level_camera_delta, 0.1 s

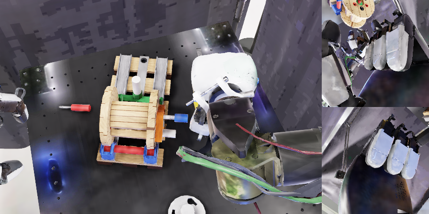R 70 568 312, -45 88 17, -16 11 -98, 22, tips 33 94 70, 33 46 76, 25 75 6, 39 75 -6, 52 74 -22. L -214 516 233, 62 77 19, 5 -27 96, 55, tips 21 -109 72, 20 -28 74, 23 -72 9, 39 -70 -3, 56 -67 -12. Camera 698, 0 87 49, 100 0 0

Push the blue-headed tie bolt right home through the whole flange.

R500500500500500500506t500499500i500501500 L500500500500500500503t500501500i500500500m500500500
